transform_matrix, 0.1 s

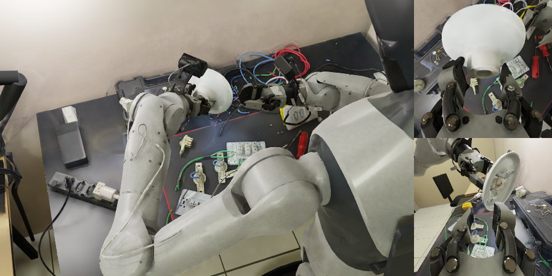R 392 134 199, 3 98 18, 98 1 -18, 34. L 416 249 218, 53 -59 -61, -73 -68 1, 56. Camera -300 470 1119, 54 -18 -82, -32 -95 0
right matrix: 0.178 0.984 0.028 0.392 -0.185 0.005 0.983 0.134 0.966 -0.180 0.183 0.199; gripper: 0.034
left matrix: 0.418 -0.734 0.535 0.416 -0.443 -0.679 -0.586 0.249 0.793 0.008 -0.609 0.218; gripper: 0.056

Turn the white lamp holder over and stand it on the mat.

right matrix: 0.179 0.984 0.029 0.392 -0.186 0.005 0.982 0.130 0.966 -0.181 0.184 0.199
left matrix: 0.419 -0.734 0.535 0.416 -0.442 -0.679 -0.586 0.250 0.793 0.010 -0.609 0.218; gripper: 0.014
